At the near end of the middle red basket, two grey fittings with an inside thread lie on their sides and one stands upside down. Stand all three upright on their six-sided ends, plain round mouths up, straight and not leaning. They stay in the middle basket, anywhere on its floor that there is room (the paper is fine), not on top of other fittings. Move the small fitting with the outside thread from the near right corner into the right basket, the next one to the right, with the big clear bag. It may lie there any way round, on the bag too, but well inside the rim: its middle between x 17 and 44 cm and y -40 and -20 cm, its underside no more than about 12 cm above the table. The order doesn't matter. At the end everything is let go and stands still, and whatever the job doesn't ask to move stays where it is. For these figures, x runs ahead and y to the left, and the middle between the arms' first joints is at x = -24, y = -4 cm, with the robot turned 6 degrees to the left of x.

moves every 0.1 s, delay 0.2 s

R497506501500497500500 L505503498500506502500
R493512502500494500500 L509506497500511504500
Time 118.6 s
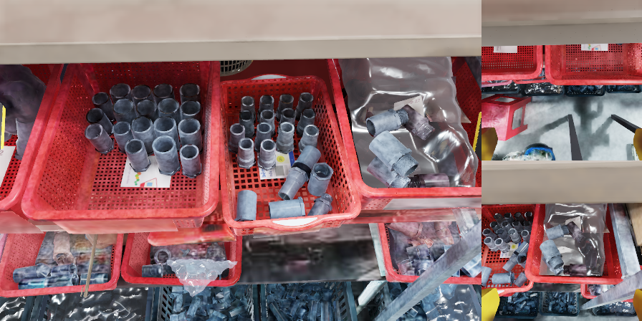C555 R568571316496558581600501504094 L432569310500588547600500501094

R485522503500488500489 L513508495500516506500
R479527504502483500489 L515506495501519507500
R471534501503477501478 L518508495501523508500
R465537498505473501483 L520511496502526509500
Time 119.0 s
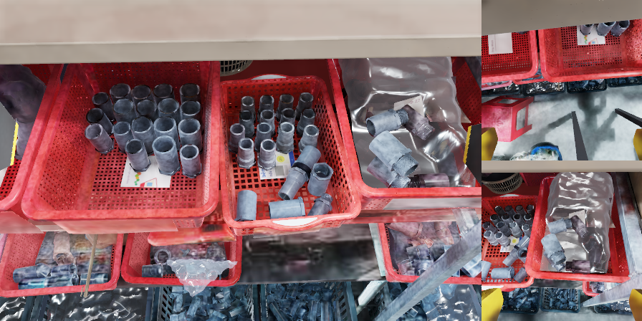C555 R567576316494560580600502506089 L434571309501589546600502494094

R461539494506470502477 L526517497502532510500
R460539491507469502485 L530520497502537510500
R459536486508470502493 L537527499502541509490
R460533483509470503500 L542533501503543506490
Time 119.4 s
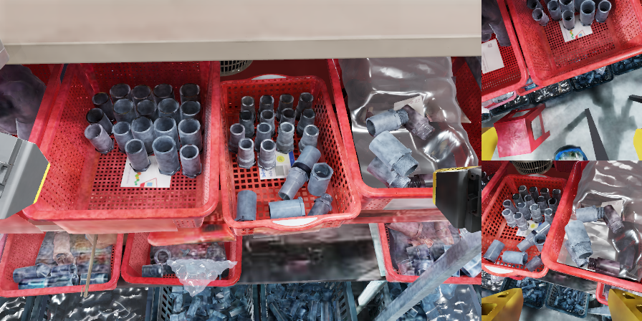C555 R560592316477560577596503527059 L440575308505589545595510470094

R464524483510474503500 L547538502503537499488
R468518484509477503500 L549540503503530492492
R475509488508482503500 L547535502501519483490
R480503491508485503500 L545531501499510477493
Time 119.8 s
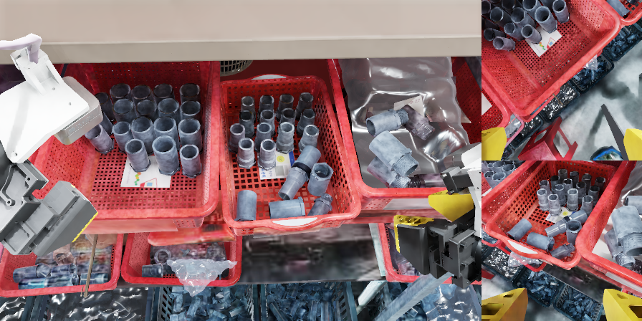C555 R549608311455555570585504552052 L453589309518589542573517433080

R485498494506489502500 L542523502498505473490
R489495496505492502500 L541519502497502471493
R492493498504495501500 L540517503499506474490
R493494498504496501500 L539518503500510477493
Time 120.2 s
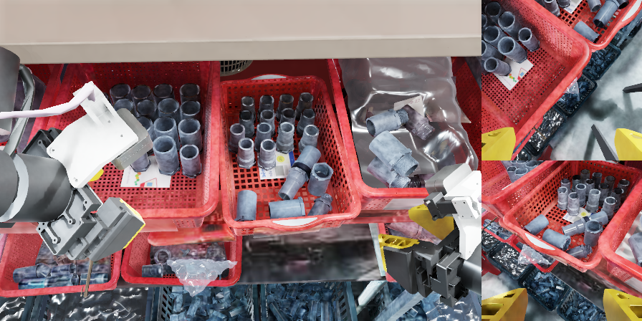C555 R545611309447552567579503561052 L465600313538582542567507426067

R494494499503496501500 L541525505500513485490
R494495499503496501500 L544532507500515491493
R494496499503496501500 L549539509497511496495
R496496500502497501500 L549544511493506500500
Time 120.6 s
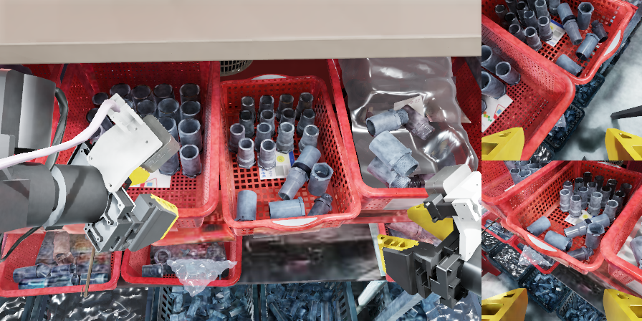C555 R545610308446550567578502562052 L476607317556572542560500420054

R498498499 L548538515492500502500
L543532522494496504500
L540517531498493503500
L540505539501492501500
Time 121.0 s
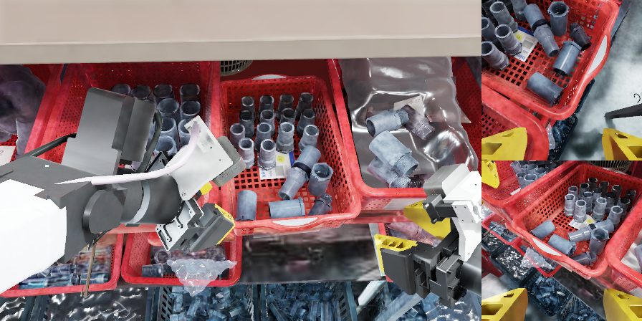C555 R543609308443548566576502564052 L493621321559574532551496414051

L540505541502493500500
L540509540501494500500
L541517538500498501500
L543520538500501501500
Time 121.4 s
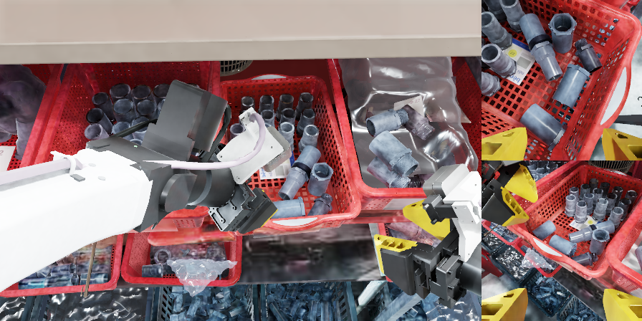C555 R543609308443548566576502565052 L506627331556576534554497416051

L541520534501506500500
L539520529502508500500
L532515521502509499500
L528512515503510499500
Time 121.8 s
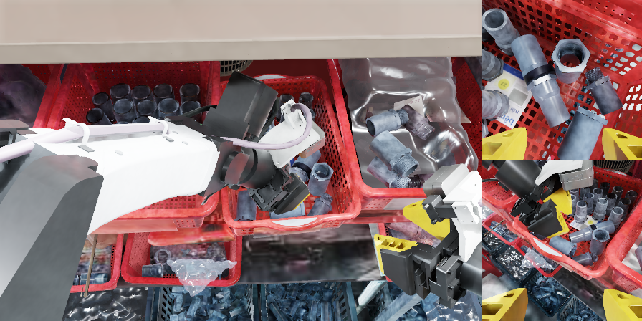C555 R543609308443548566576502565052 L518636342554578531553497415051

L519505508502508498500
L513500504501506498500
L510496502501505498500
L510495502501504497500
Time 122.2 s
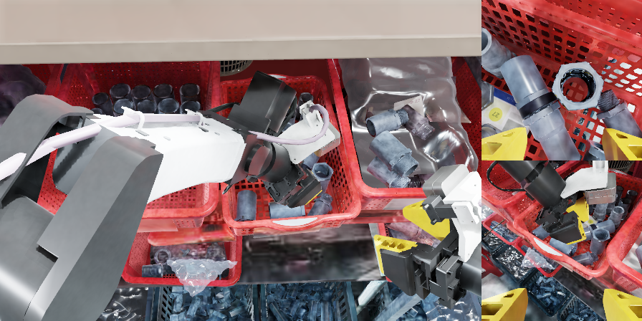C555 R543610308443548566576502565052 L524641346555579529548499412051

L509497501501504498500
L509497501501503498500
L507498501500503498500
L505499500
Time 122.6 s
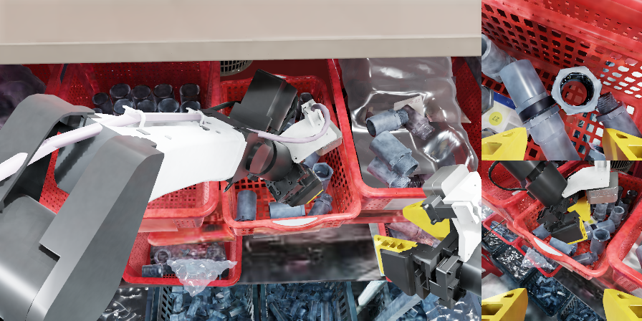C555 R543610308443548566576502565052 L525641347556578528546499411051

L502500500
hold
hold
hold
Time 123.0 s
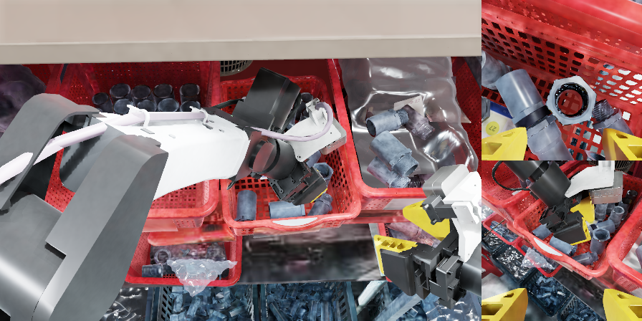C555 R543610308443548566576502565052 L527640347558577527544498410051

L504502500
L508504500500501501500
L513507502
L515509503500501502500
L512511504
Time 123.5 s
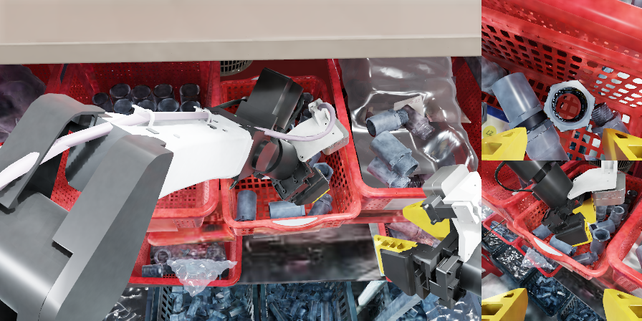C555 R543610308443548566576502565052 L528641347558577526543498410051

L508511505
L502507504
L500503504
L499501504
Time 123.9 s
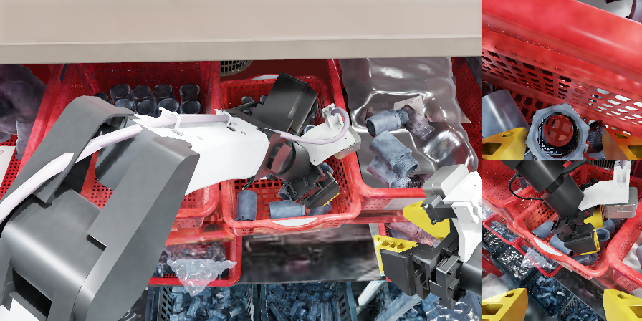C555 R543610308443548566576502565052 L533644347558578524541497409051

L498501504
L498501504
L498501504
L498501503
L499501503
L499501502
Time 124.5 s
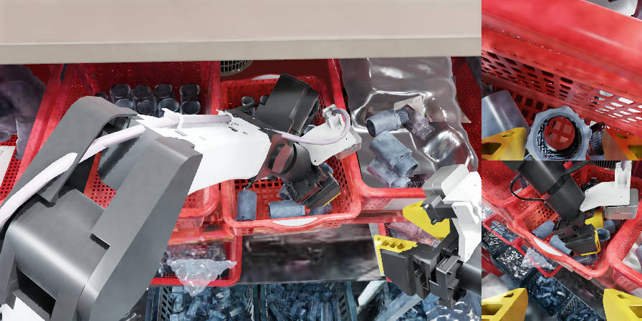C555 R543610308443548566576502565052 L533645348558578525541498409051

hold
hold
hold
hold
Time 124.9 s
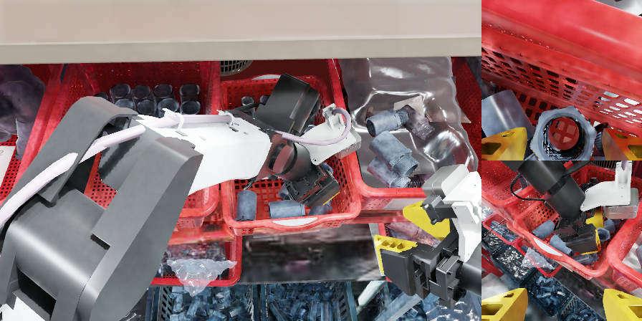C555 R543610308443548566576502565052 L533645348557578526542499409051

hold
L500501499500500500491
L500501499500500500491
L500500499500501500482
L500500499500501500482
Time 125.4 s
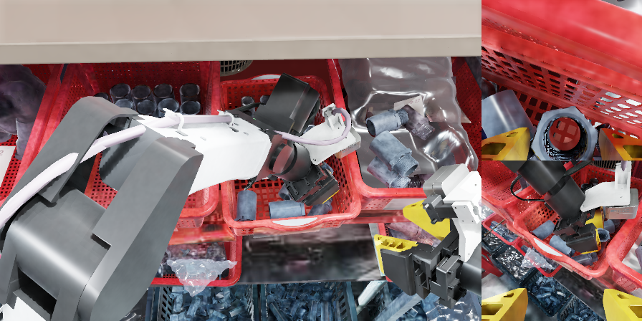C555 R543609308443548566576502565052 L533645348557578526543499410045

L500500499500501500482
L500500499500501500491
R498499502497503503500 L500494500500501500491
R496498503494505506500 L501489502500501500491
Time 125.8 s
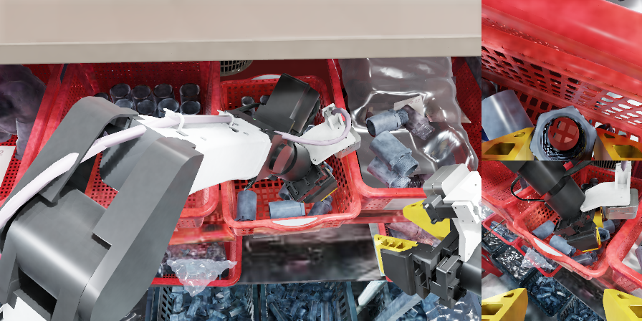C555 R543609308443548566576502565052 L533645348557578526543499410037

R493496505489509512500 L502480505
R491493507485512517500 L503472508
R487490510478518525500 L500467507502499498490
R485489512473523531500 L496465503502498497490
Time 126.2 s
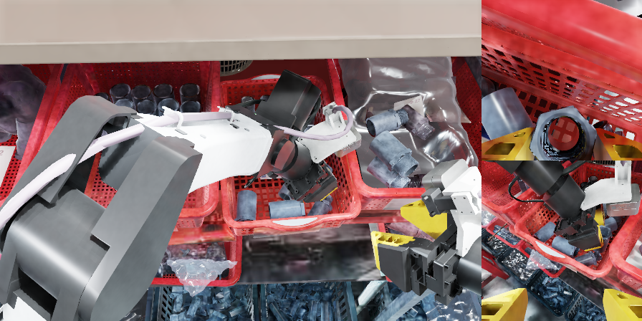C555 R542609308443549566578508562052 L532644348555579525543498410037

R481488514466529538500 L485464496502494496490
R480489514461534543500 L477459492503491494490
R479487515459537546500 L464459487499483489490
R479488515457539548500 L455465485494477484490
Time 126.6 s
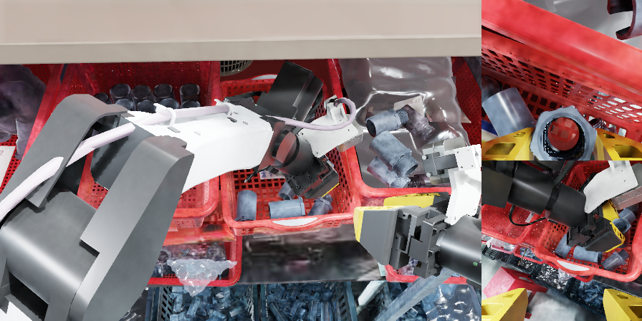C555 R536604312441549564580546539052 L532640347555580525544497410037

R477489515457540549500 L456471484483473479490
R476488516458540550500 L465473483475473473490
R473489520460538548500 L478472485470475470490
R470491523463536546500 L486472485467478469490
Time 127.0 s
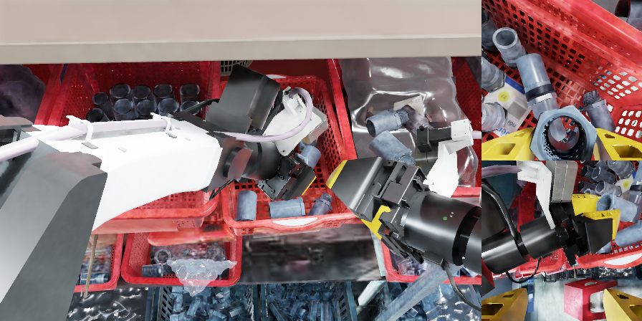C555 R528601315440549563560580494052 L521632343559574533559489420037

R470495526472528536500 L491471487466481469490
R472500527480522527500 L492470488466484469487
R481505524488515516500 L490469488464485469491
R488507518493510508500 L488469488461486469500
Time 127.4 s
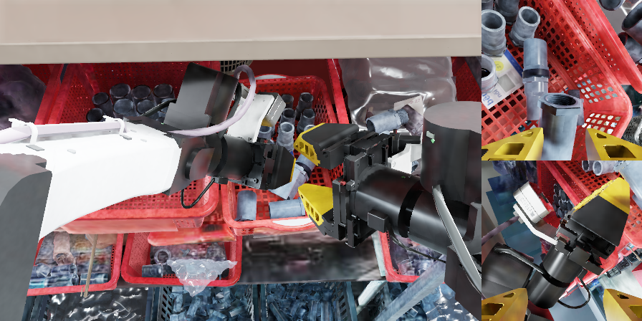C555 R515597322439545565511586450052 L514627341571564529568447450026

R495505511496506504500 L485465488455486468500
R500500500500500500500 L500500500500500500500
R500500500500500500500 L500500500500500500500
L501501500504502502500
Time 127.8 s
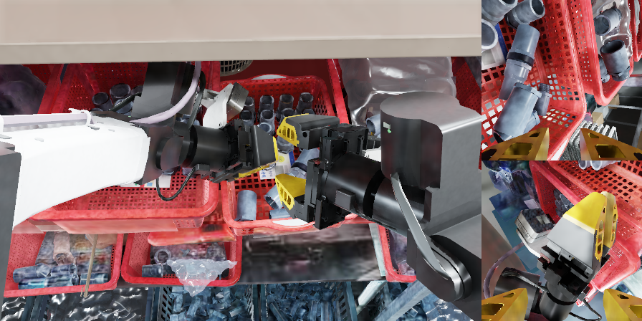C555 R511600327441546566498581442052 L510622341582552522556418485020

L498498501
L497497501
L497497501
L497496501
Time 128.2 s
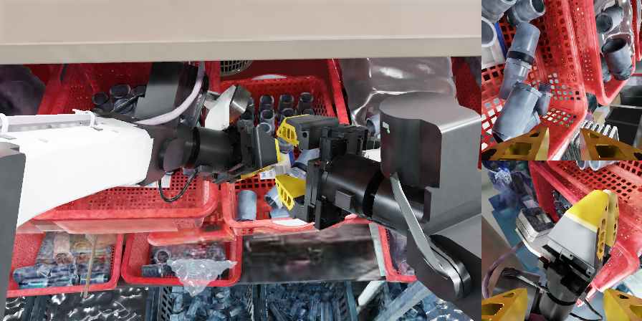C555 R511600327441546566498581442052 L511623341582554522557420483020

L497496501
R503499499503499496500 L499496501503501501500
R506499497506497492500 L502496501507503503500
R510498493510494485500 L505497501510504505500
R514497490513492480500 L507496501514505506500
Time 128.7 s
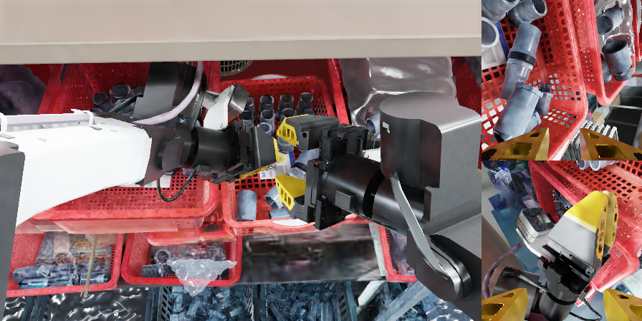C555 R511600327441546566499581442052 L510623341582553522557420483020

R518497487518489472500 L508496502518507509508
R523498486522486466500 L511496501521509511508
R528500484525483460500 L512496502526511515511
R531503482526480455500 L512496504529512517507
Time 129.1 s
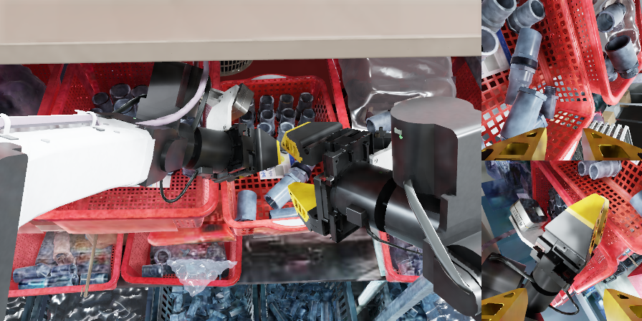C555 R514599323443550565521586453052 L511624341580556523560425473025

R529507481524480456500 L511499505531514521510
R527509482522480457500 L509502506532515525507
R523513484517483463500 L507507507528516527506
R520516486513485468500 L505512508525516529500
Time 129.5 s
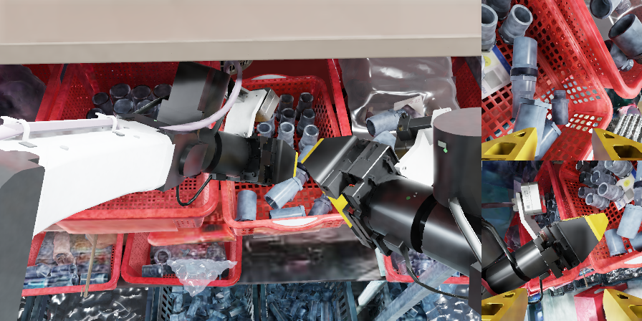C555 R522596317451553569560578482052 L515626341574562526566443450038

R516517490508489476500 L503517510518513527500
R512517492504493482500 L501522508511511527500
R509516494501496488500 L500522507505507523500
R507516495499498492500 L502520507501504520500
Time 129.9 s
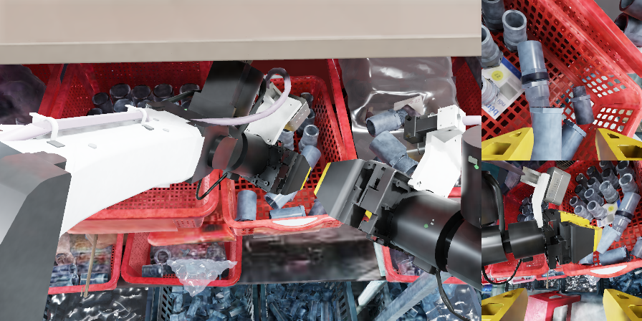C555 R527596313455555570580559504052 L517630341560575527567470432042

R505515496499500495500 L502516507499501516500
R505514496498501497500 L503514506499499513500
R505515496497501497500 L502508504501499508500
R504515496497500498500 L501503503502499505500
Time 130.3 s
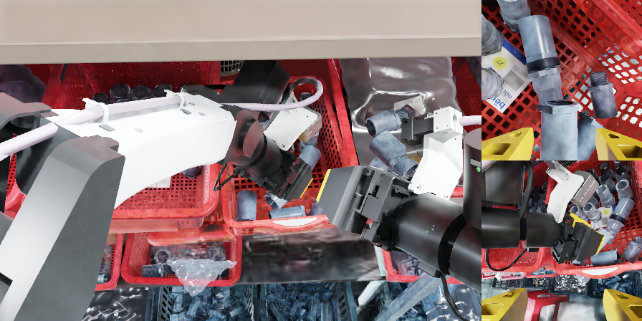C555 R528596313457556571584554508052 L518637342546586522570480431042

R503512497497500498500 L501500501502500504500
R503508498 L501500501501500503500
R501503500
R501502500 L502501499
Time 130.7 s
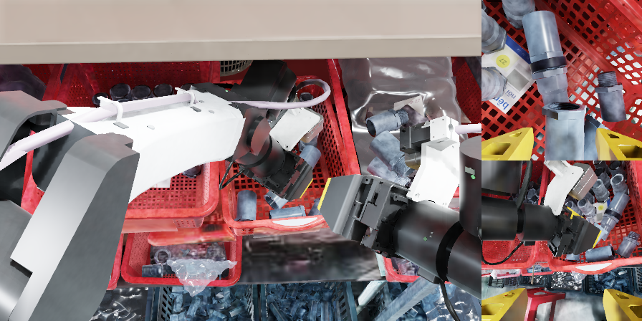C555 R528599312458558570585552507052 L517638343542588522571483431042

hold
hold
hold
hold
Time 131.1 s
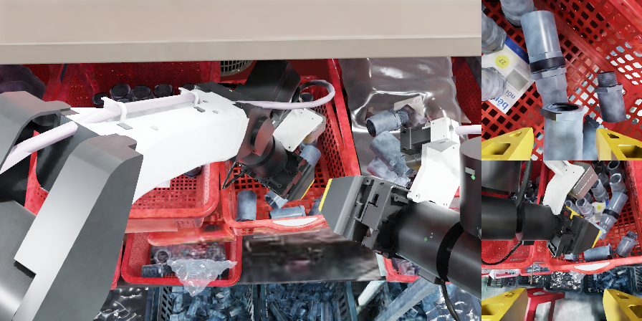C555 R529599312459559570585552507052 L518638343541588522571485431042

hold
hold
L499505500498499502500
L498511499496498504500
L499517499495498504500
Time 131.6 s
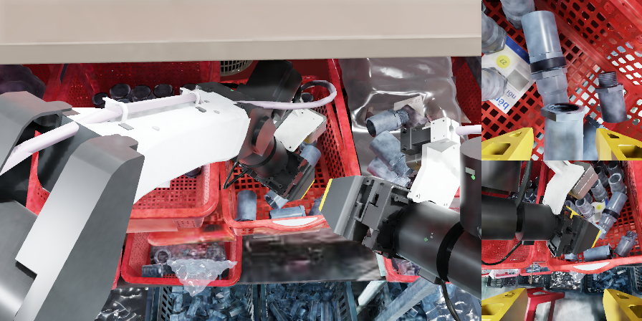C555 R529600312459559569585552507052 L518638343540589522571485431042

L500519498494498504500
L502517500496498502500
L505514502
L504508502
